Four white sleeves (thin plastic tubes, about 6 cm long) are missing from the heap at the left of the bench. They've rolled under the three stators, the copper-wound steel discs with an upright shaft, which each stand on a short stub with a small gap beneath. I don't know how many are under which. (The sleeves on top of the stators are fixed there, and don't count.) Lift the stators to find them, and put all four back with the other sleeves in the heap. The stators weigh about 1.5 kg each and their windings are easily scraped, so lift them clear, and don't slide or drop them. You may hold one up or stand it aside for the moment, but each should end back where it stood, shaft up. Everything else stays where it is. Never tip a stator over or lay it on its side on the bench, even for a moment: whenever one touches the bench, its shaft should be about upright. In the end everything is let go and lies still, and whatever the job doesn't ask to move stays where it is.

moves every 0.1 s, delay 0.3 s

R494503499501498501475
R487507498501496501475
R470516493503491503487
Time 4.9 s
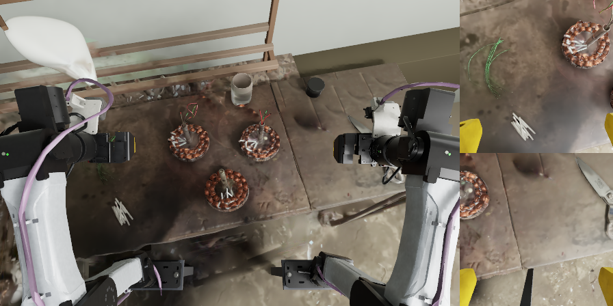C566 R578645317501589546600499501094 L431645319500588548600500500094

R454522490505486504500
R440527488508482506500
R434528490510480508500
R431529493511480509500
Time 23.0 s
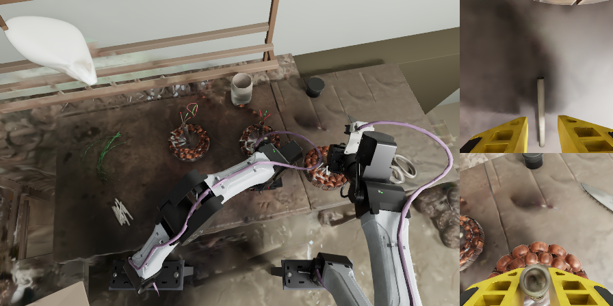C566 R575670327505569572599506487017 L527719317498600508599501512023

R501498502 L498509501
R500498502 L500500500500500500500
R500498502
R500498502 L500499500
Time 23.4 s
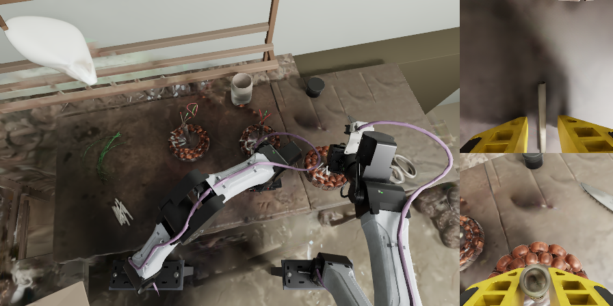C566 R575670327505569572599506487017 L527721317498600508599501512023

R501498502 L501498501
R500498502 L501498501
R501498502 L500501502500501500500
R500498502 L499503503500502500500
R500498502 L499503502500502500491
R500498502 L500503502500502500491
R500498502 L499503502500502500495
R501498502 L498503501
R500498502 L498503501
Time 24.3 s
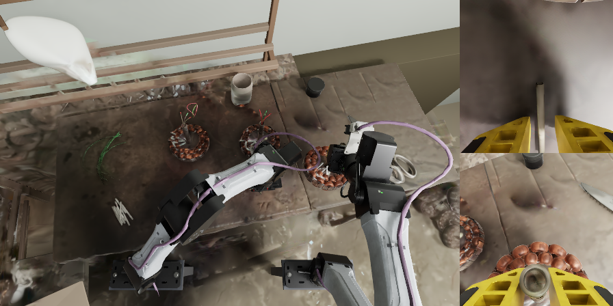C566 R575670327505569572599506487017 L527721317498600508599500512016

R500498502 L498503501
R500498502 L498503501500501501486
R501498502 L497503501500500501486
R501498502 L496503500
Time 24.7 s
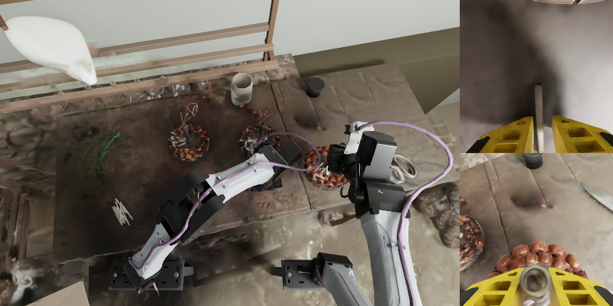C566 R575670327505569572599506487017 L527721317499600509599500511014

R500498502 L496503500
R500498502 L496503500
R500498502 L496503500
R500498502 L497492499
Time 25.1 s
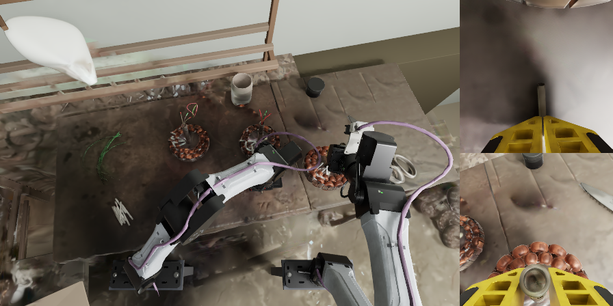C566 R575670327505569572599506487017 L528721318499600509599500510001

R500498502 L497481499
R500498502 L497471498
R500498502 L501461499501500499500
R500498502 L503465501
R501498502 L503471500502500497500
R501498502 L504474501503500497500
R500498502 L505474502503500496500
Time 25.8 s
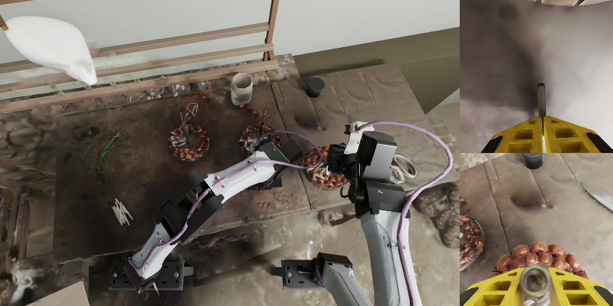C566 R575670327505569572599506487017 L526718317496600507599503510001

R500498502 L507474503504500496500
R500498502 L507474504504500495500
R501498502 L507477504504500495500
R500498502 L505483502503500496500
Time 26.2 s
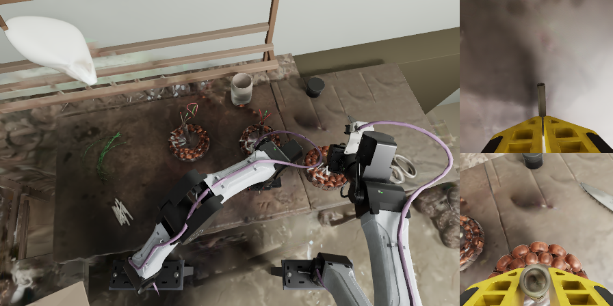C566 R575670327505569572599506487017 L525717316494600506599505510001

R500498502 L503493500
R500498502 L501501499
R500498502 L500504499
R500498502 L500504499
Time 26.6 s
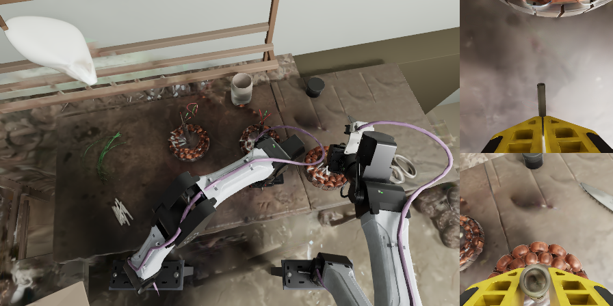C566 R575670327505569572599506487017 L527710318499600509599500511001

R500498502 L500504499
R501498502 L500504499
R500498502 L500504500
R500498502 L500504500
R500498502 L500504499
R501498502 L500504499
R501498502 L500504499
R500498502 L500504500
R500498502 L499504499
R500498502 L499504499
R500498502 L499504499
R500498502 L499504499
R500498502 L499504498
R500498502 L499503499
R500498502 L499502499
R500498502
R501498502
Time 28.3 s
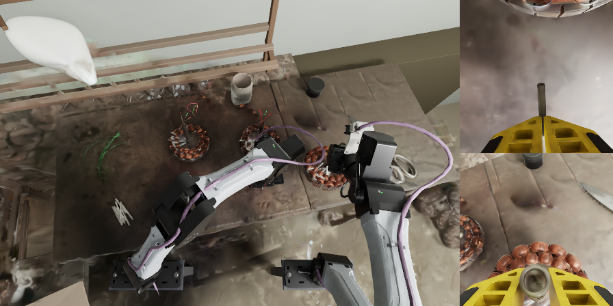C566 R575670327505569572599506487017 L527711318499600509599500511001

R500498502
R500498502
R500498502 L493499498
R501497502 L485499496500499500500
R497498502501499500490 L473497493500498500500
R494498501501498500490 L465487494502497498500
R492498501501497500490 L463477498504496495500
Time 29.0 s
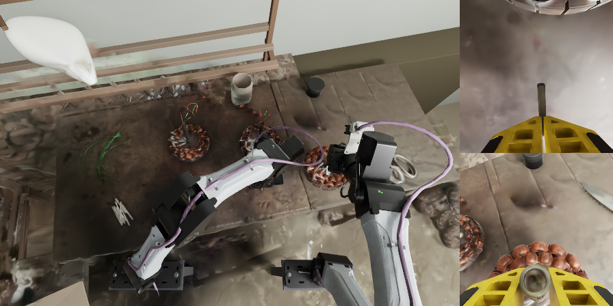C566 R575670327505569572599506487017 L526713317498600508599502511001

R484498499501495500490 L464475500506497494500
R477498498501492500490 L465479499506497494500
R473498496501491500490 L464485496505498495500
R478498496502493501490 L474487499504499496500
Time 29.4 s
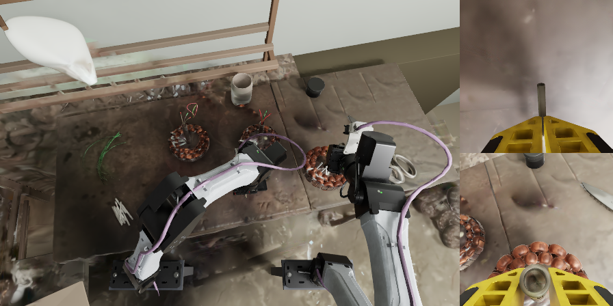C566 R574670327504569572599506489017 L512715312493600505599506514001

R475497494502492501490 L474487500504499496500
R471496492502491501490 L471487499504499496500
R464494492503489500490 L462487495504498496500
R470493493503491501490 L470486497504499496500
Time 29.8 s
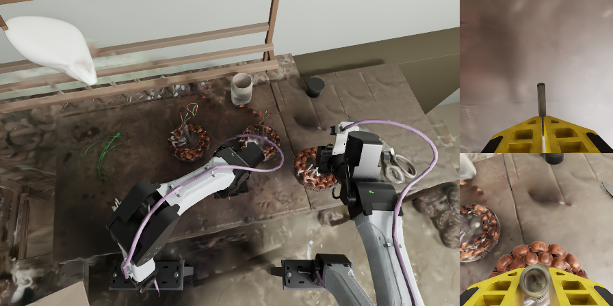C566 R567671327497570571600506498017 L500713310494600505598505518001

R470494493502491501490 L472486498504499496500
R470495493502491501490 L470489497504500496500
R467495493502490500490 L462490494503499497500
R472495494502492501490 L470490495503499498500
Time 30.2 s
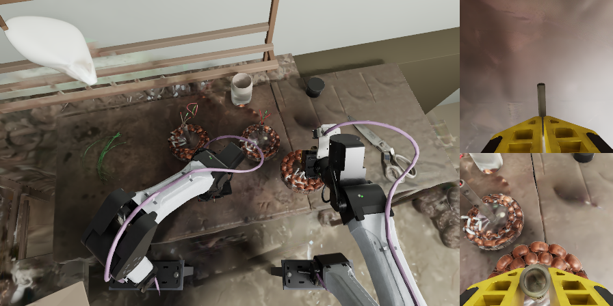C566 R556671325488570570599506511017 L488712308495600506598504522001

R471496495502492502490 L472489497504500497500
R470496495502491501490 L469491495503500498500
R465497496502490501490 L460492493503499498500
R471497498502492501490 L469491495503500498500
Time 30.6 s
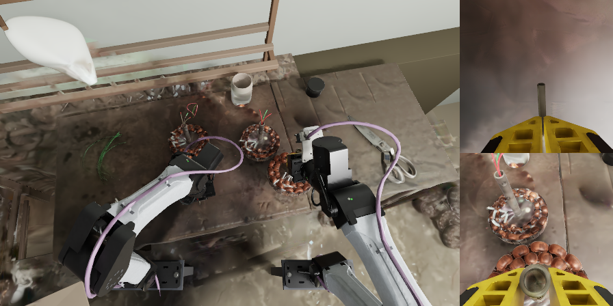C566 R546671323480570568597506523017 L477711306496600506597503525001

R469496500501492501490 L470491494503501498500
R466494501502491502490 L468492493502501498500
R461491502504490502490 L460493491
R467486504505492503490 L469493492502501499500
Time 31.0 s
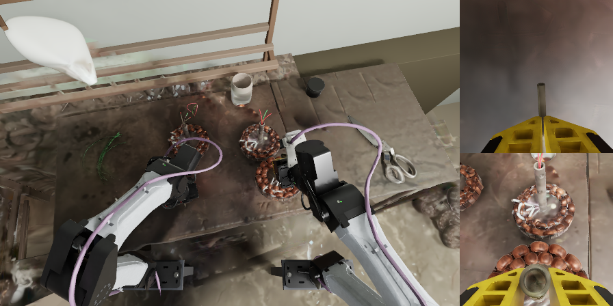C566 R536673319472572564594506534017 L465711304496600507596502529001

R465482505506492504490 L470493492502502499500
R462479506506491505490 L468493491502502499500
R457479505506489504490 L460493490
R463477506507491505490 L469494491502502500500
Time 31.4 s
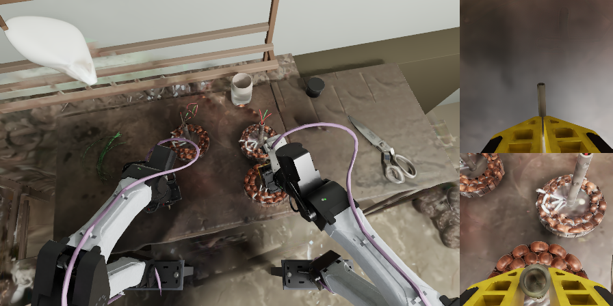C566 R526676317466575557589506545017 L453710302497600507594501533001

R461475505507490506490 L470494491502503500500
R460475504507490506490 L468495491502503499500
R455476503506488505490 L460494490
R461477505506490505490 L470494493502503500500
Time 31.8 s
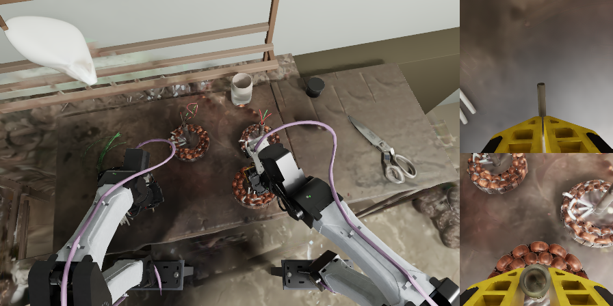C566 R517678315461575553584506554017 L441710299496600507593501537001

R463480504506489505490 L471496493503504500500
R466481504506489505490 L471498493503504500500
R467483503506489505490 L467499493503502500500
R471483503505490505490 L477499496502504500500
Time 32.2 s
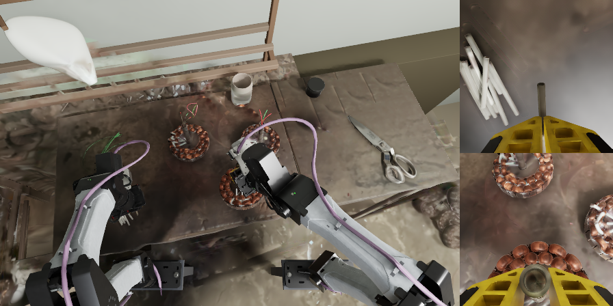C566 R507678315455575548578507562017 L429710296496600506592501540001

R475486503505493506490 L484504500503505500500
R478488504505495506490 L487506503503505500500
R480489505506496506490 L487507503504503501500
R482492504505497505490 L489507503504503501500
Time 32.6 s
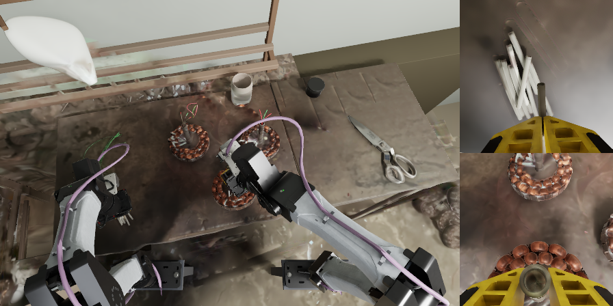C566 R501680314452575545573506568017 L420711292497600504591501541001

R486493504504497505490 L492504505504502501500
R489495503504498504490 L494503506504502501500
R492497502503498503490 L495503506504502500500
R493500502503499503490 L495505505504501500500
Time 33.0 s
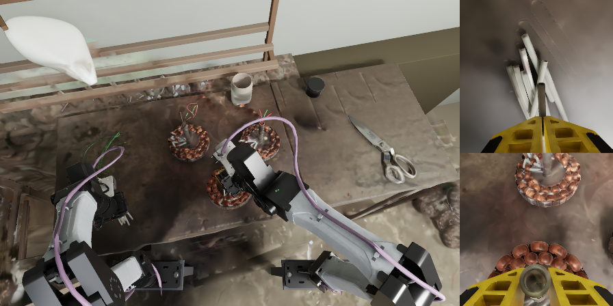C566 R497680315449573545571507570017 L416714291497600504592501539001

R493502501502498502490 L495506504504501500500
R494503501502498502490 L496505504504501501500
R494500501502499502490 L496502505504501501500
R493498501503498503490 L497499506504501501500
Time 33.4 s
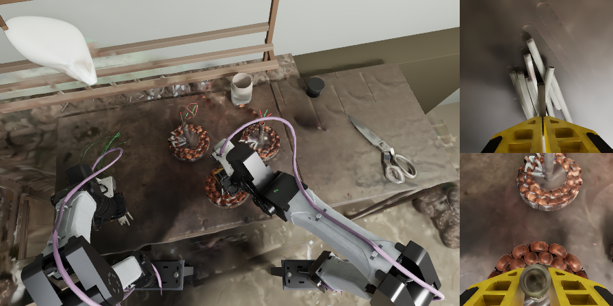C566 R497680315448572545571507571017 L415716292498600504592501539001

R493495501503498503490 L497497506504500501500
R493495502503498503490 L497497505503500500500
R493494501503499503490 L498497505503500500500
R493495501503498503490 L498497504
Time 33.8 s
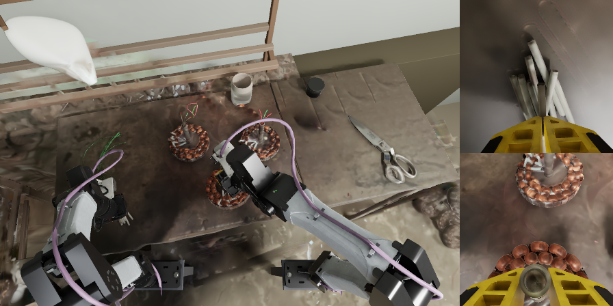C566 R497682315448573545571507571017 L415718292497600505592501538001

R493495501503499503490 L498497505503501500500
R495495502502499502490 L498497504
R495494503502499502490 L499497503
R496494504502500503490 L499497503
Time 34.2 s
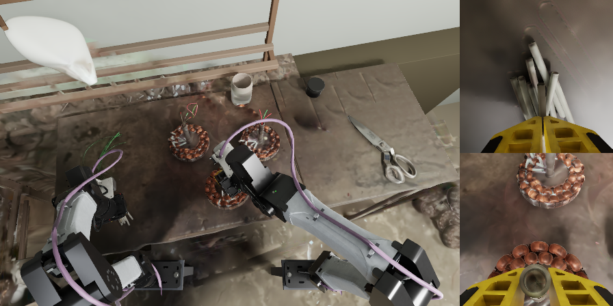C566 R496682315448573545570507571017 L415718292498600506592500538001

R496494504502500503490 L499497502
R496494504502500503490 L498497502
R496493504502500503490 L498497502
R496494504502500503490 L499498502
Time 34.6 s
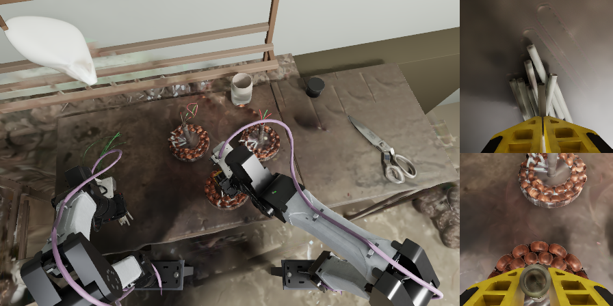C566 R496682314448573544570506572017 L415718292498600506593499538001

R496494504502500503490 L499498501
R496494504502500503490 L499499501
R496493504502500503490
R496494504502500502490
R496494504503500502490
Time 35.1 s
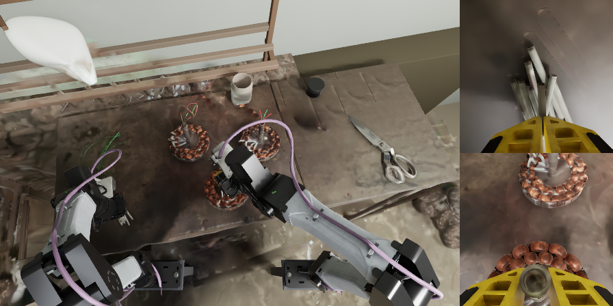C566 R496682314447573544569507572017 L414717292498600507593499538001

R495497504503500503490 L500500500500499500516
R496499504503500503490 L500500500500499500516
R496503505503500503490 L500500500500500500512
R496508505503500503490
R497512503502500502490 L500495500
R497513502 L500489500
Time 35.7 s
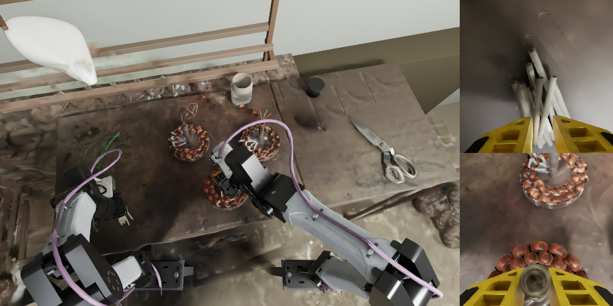C566 R496682314447572544569507572017 L414717293498600508593499538016

R497512502 L502475500
R497509503502500502490 L505464500
R496505504503500503490 L506471498
R496502504503500503490 L512471496496499498510
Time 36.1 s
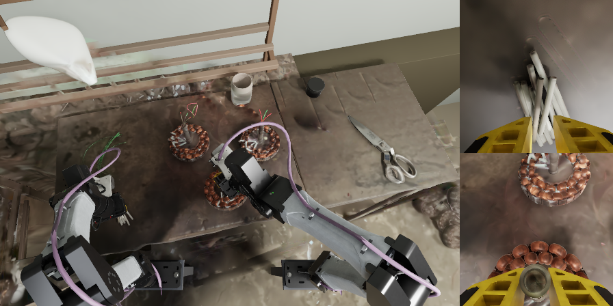C566 R496687314447573544569507572017 L414715294497600509593499538016

R496502503503500503490 L518472495495499497510
R497502503503500503490 L519468496495499497505
R498502503503500503490 L518464499496498498500
R498502502502501502490 L519464498495498498500
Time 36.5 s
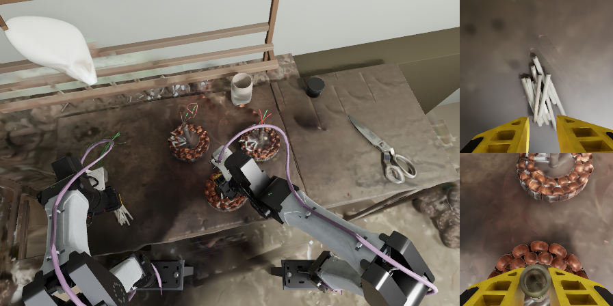C566 R495689315447573544569507572017 L414704296496599511593500537023

R498501502 L517475496495498498500
R498500502 L513484493494498498500
R498499503502501502490 L511490491494497498500
R504508499499501498490 L507494493495498499500
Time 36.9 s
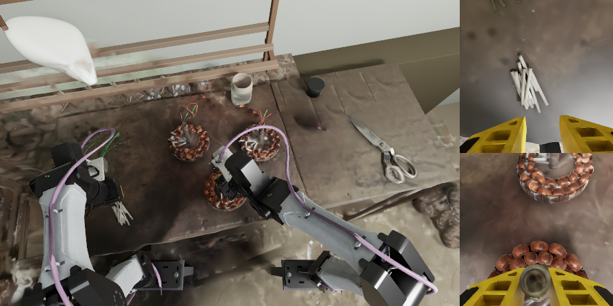C566 R495690315447572545569507572017 L418691299496599513593499536025

R509518494496501495490 L504497494496499500500
R515525490493501491490 L502501494496499500500
R519531486491501488490 L502502495497499500500
R520532485490501487490 L502501497
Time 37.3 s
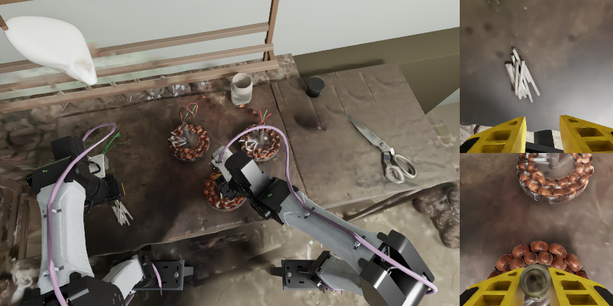C566 R495690315447572545569507572017 L421687299498599511593498537025

R520532485490501487490 L501501497
R520532485490501488490 L501501498
R520532485490501488490 L500501498
R520532485490501488490
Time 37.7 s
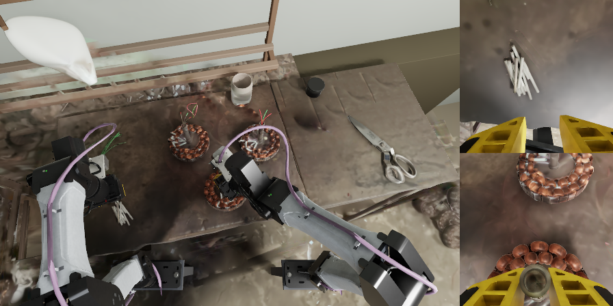C566 R495690315447572545569507572017 L421687298498600509592498538025

R520532485490500488490
R520532485490500488490
R517527487492500490540
R513522488493500491540
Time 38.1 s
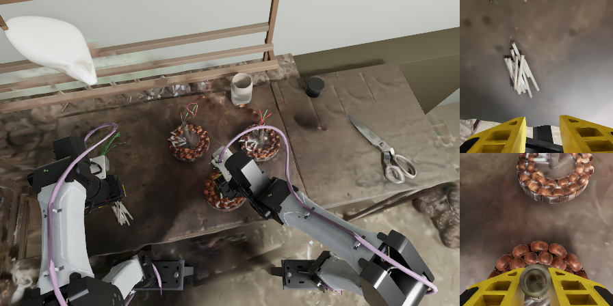C566 R495690315447572545569507572017 L422687297498600508592499538025

R512520489494500492530
R515523488492500491500
R516524488492501490500
R516525487491500490500
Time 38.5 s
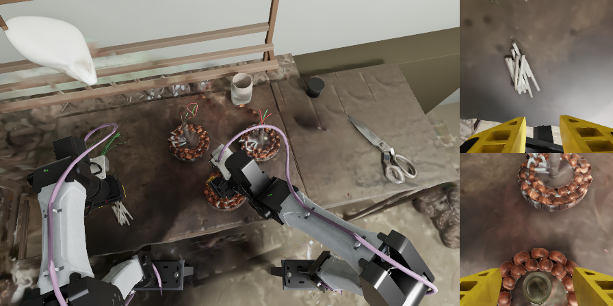C566 R494688316444568547569507572055 L422687297498600508592499538025

R515526487491500489500
R516526488491500489500
R516527487491500489500
R516528486490500488500
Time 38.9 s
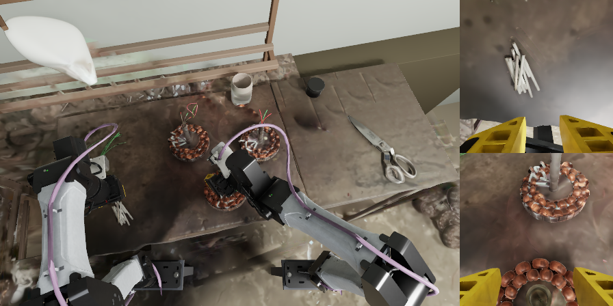C566 R493685317442565549569507572055 L422687297498600508592499538025

R517530485490500488500
R518531485489500487500
R518532486489501487500
R518532485489501487500
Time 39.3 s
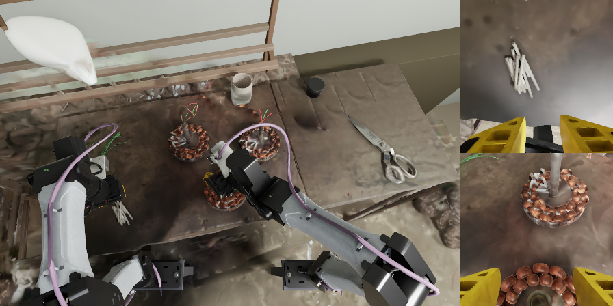C566 R492684318441563550568507573055 L422687297498600508592499538025

R518532485489500487500
R518531486489500487500
R516529487490500488500
R514525488491500490500
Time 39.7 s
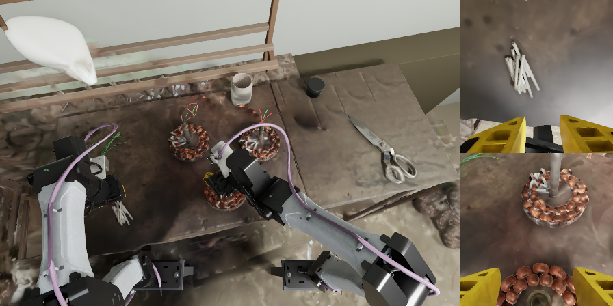C566 R492684318441563550569507573055 L422687297498600508592499538025

R511521490493500492500
R509516493495500494500
R506512495496500495500
R505508497498500497500
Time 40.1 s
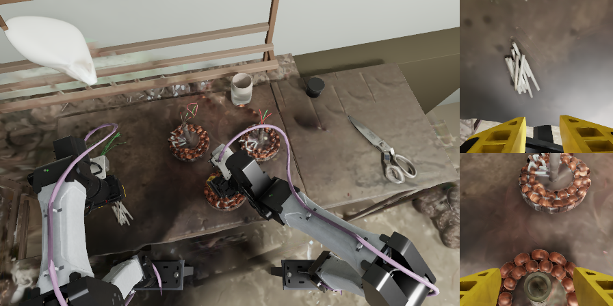C566 R494688316445569547569507572055 L422687297498600508592499538025

R503505498
hold
hold
hold
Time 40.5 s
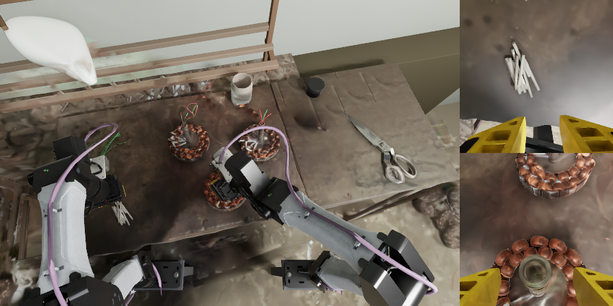C566 R496691314448573543569507572055 L422687297498600508592499538025

hold
R499498500
R499497501
R499497501
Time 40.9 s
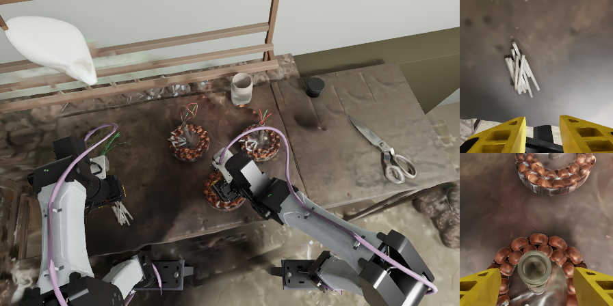C566 R496692314448574543569507572055 L422687297498600508592499538025

R503491498501500501514
R506485495501500501514
R517472490501500501508
R527461487
R541470507501508499500
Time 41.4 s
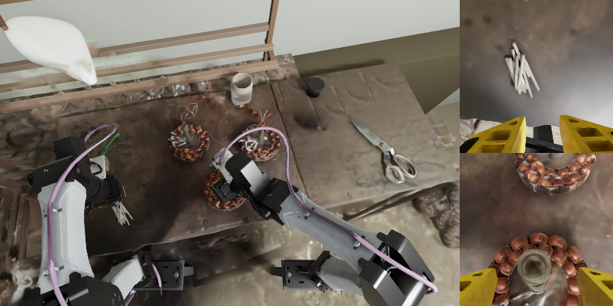C566 R497691313448574543569507572065 L422687297498600508592499538025

R550483530501516498500
R553499550501521496500
R552506557501522496500
R546506558502520497500
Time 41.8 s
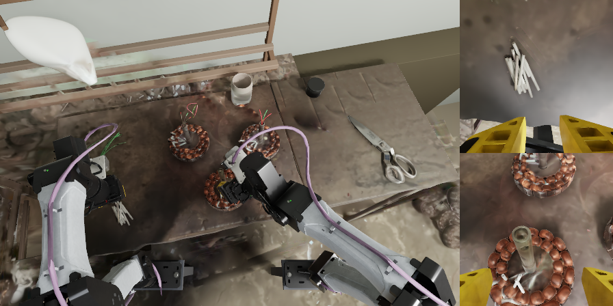C566 R506682313449571548573506568069 L422687297498600508592499538025

R541502559504519498500
R528494548506514500500
R517489538507510501500
R506487524507505501500
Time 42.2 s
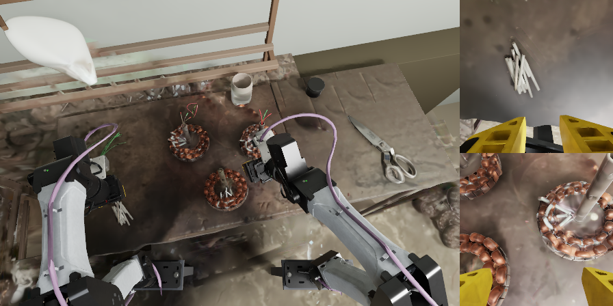C566 R525687328467575557588503547069 L422687297498600508592499538025

R500487516506502501500
R498488512504501501500
R498489510503500501500
R498490509503500501500
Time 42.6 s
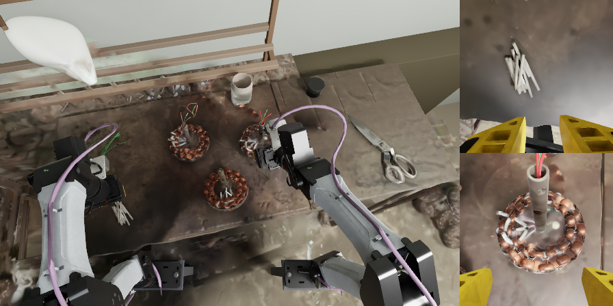C566 R532688337474574562593502538069 L422687297498600508592499538025

R498491509503500501500
R498493507
R499495505
R500497502
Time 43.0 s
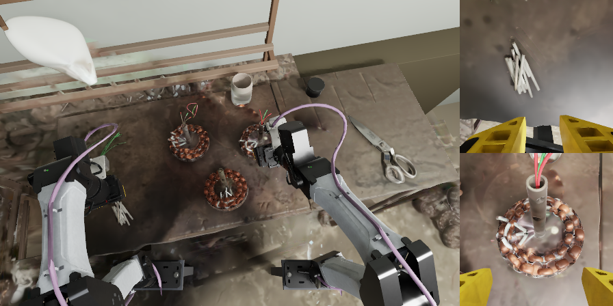C566 R532687338473573563593501538069 L422687297498600508592499538025

hold
hold
hold
R497501504500500500487
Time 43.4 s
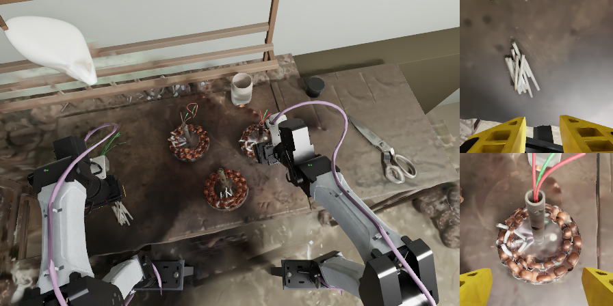C566 R531685340473572564593501537069 L422687297498600508592499538025

R495502509500500499487
R491504520500500499480
R487505527501500499487
R486507530501500499493
